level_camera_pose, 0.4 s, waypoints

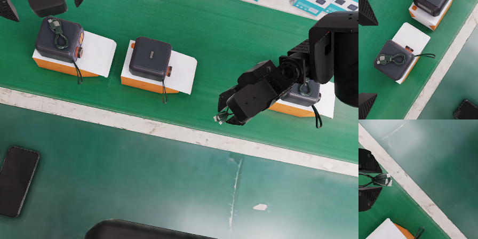R 221 723 178, -19 97 -15, -59 1 81, 25. L -169 635 347, 0 100 0, -94 0 -35, 108. Camera 845, 14 97 21, 99 -15 0
R555681295481597485441501581025 L458659337500600500406500465108

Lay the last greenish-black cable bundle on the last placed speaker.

R524672318478597490458500591019 L458659337500600500406500465107
